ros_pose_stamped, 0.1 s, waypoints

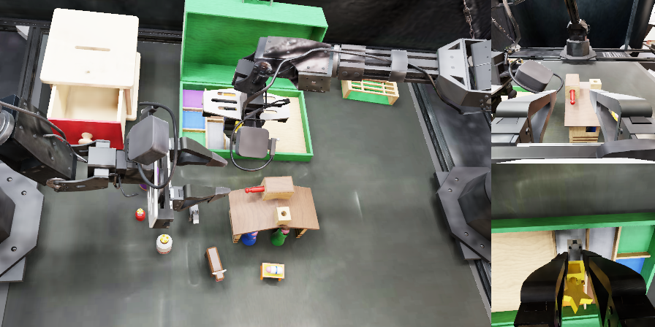R 162 39 38, 1 3 -100, 2 100 3, 14. L 11 95 158, 3 -99 -12, -100 -3 0, 40. Camera -260 191 700, 46 -21 -86, -10 -98 19
right_pose: {position: {x: 0.1622, y: 0.0388, z: 0.0383}, orientation: {x: 0.012, y: 1.000, z: 0.013, w: 0.006}}
right_gripper: {position: 0.0143}
left_pose: {position: {x: 0.0106, y: 0.0946, z: 0.1585}, orientation: {x: 0.538, y: -0.521, z: 0.475, w: 0.463}}
left_gripper: {position: 0.0398}

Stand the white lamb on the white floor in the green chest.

right_pose: {position: {x: 0.1606, y: 0.0335, z: 0.0228}, orientation: {x: 0.008, y: 1.000, z: -0.002, w: 0.003}}
right_gripper: {position: 0.0000}
left_pose: {position: {x: 0.0103, y: 0.0948, z: 0.1585}, orientation: {x: 0.538, y: -0.522, z: 0.475, w: 0.461}}
left_gripper: {position: 0.0406}
